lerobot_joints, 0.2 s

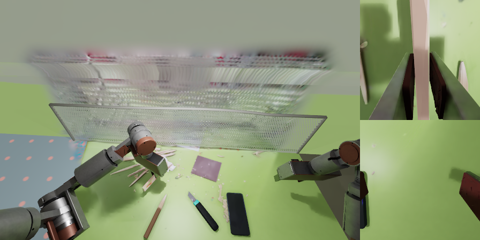R joints 113 -70 -81 -116 23 125 3, 382 -426 164, 25 1 -97, -1 -100 -1, 84. L joints -115 -95 144 -90 -24 104 -26, 447 121 74, -4 -11 -99, -55 -83 11, 12. Torso joints 84. Base. Camera 61 -1 814, 71 1 -71, 1 -100 -1
{"right_j1.pos": 113.1, "right_j2.pos": -69.9, "right_j3.pos": -81.1, "right_j4.pos": -115.6, "right_j5.pos": 23.5, "right_j6.pos": 125.5, "right_j7.pos": 2.5, "right_grip.pos": 100, "left_j1.pos": -115.3, "left_j2.pos": -95.0, "left_j3.pos": 144.0, "left_j4.pos": -89.8, "left_j5.pos": -23.6, "left_j6.pos": 103.7, "left_j7.pos": -25.8, "left_grip.pos": 14, "t1.pos": 84.0, "forward.pos": 0.0, "left.pos": 0.0, "turn_left.pos": 0.0}

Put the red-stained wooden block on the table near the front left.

{"right_j1.pos": 113.1, "right_j2.pos": -69.9, "right_j3.pos": -81.1, "right_j4.pos": -115.6, "right_j5.pos": 23.5, "right_j6.pos": 125.5, "right_j7.pos": 2.5, "right_grip.pos": 100, "left_j1.pos": -115.8, "left_j2.pos": -93.2, "left_j3.pos": 143.1, "left_j4.pos": -90.0, "left_j5.pos": -27.8, "left_j6.pos": 103.7, "left_j7.pos": -21.4, "left_grip.pos": 0, "t1.pos": 84.0, "forward.pos": 0.0, "left.pos": 0.0, "turn_left.pos": 0.0}
